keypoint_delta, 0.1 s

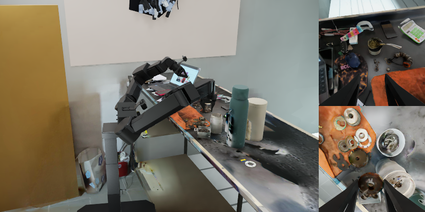R 289 629 1663, 8 98 16, 96 -3 -28, 41. L 189 532 2094, 76 64 11, 13 0 -99, 40. Base. Camera 756, 0 34 94, 100 0 0

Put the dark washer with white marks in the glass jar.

R514494484517497511493499503 L500500500499500504501500495 B500500500
